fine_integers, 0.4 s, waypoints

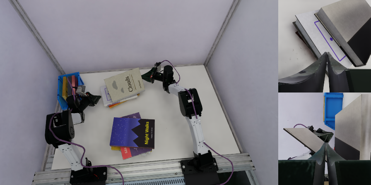R 574 -33 135, 44 90 -4, 4 -6 -100, 0. L 466 266 84, 82 -53 -20, -39 -78 49, 0. Camera -101 14 976, 54 -2 -84, -7 -100 -2
57386,-3286,13525,-15929,3169,-4079,0,46625,26590,8449,20217,-512,14165,0

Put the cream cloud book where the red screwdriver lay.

57475,-3382,12697,-15932,3293,-4093,4796,46626,26591,8450,20227,-494,14180,0
